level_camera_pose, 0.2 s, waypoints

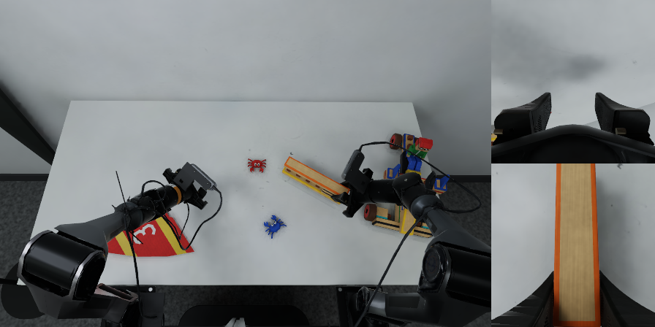R 272 817 294, -43 86 28, 51 -2 86, 31. L -129 830 330, 34 75 56, -75 -14 65, 52. Camera 884, 1 91 42, 100 -1 0
R568704323457586528551498586031 L468708332534575556425486565052

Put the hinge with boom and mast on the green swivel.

R578690328463583541565492576017
